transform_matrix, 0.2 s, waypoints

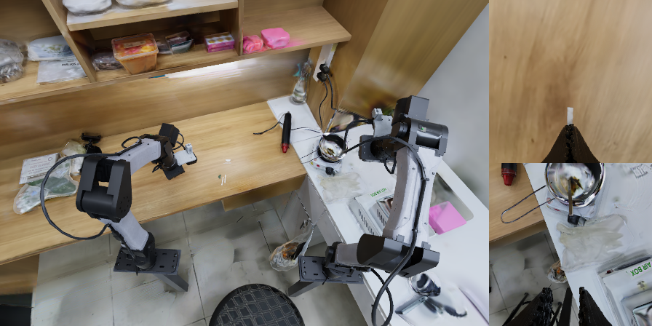R 271 -355 322, 46 1 -89, -2 -100 -3, 20. L 325 269 62, 19 -1 -98, -81 -57 -15, 2. Camera -176 -2 917, 55 0 -84, 4 -100 3
right matrix: 0.885 -0.021 0.465 0.271 -0.030 -0.999 0.013 -0.355 0.464 -0.026 -0.885 0.322; gripper: 0.020
left matrix: 0.556 -0.809 0.192 0.325 -0.822 -0.569 -0.015 0.269 0.121 -0.150 -0.981 0.062; gripper: 0.002

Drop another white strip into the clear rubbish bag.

right matrix: 0.889 -0.014 0.458 0.270 -0.022 -1.000 0.013 -0.354 0.458 -0.022 -0.889 0.321
left matrix: 0.399 -0.887 0.233 0.363 -0.901 -0.426 -0.082 0.173 0.172 -0.177 -0.969 0.074; gripper: 0.000
